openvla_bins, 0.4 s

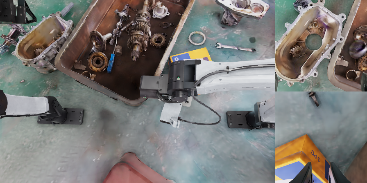R 134 17 611, 16 12 98, -96 -20 18, 22. L -390 -239 544, 9 -13 99, 100 2 -9, 98. Camera 705, -8 -31 -95

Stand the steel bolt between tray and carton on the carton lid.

128 144 144 75 114 123 57 128 128 128 128 128 128 255
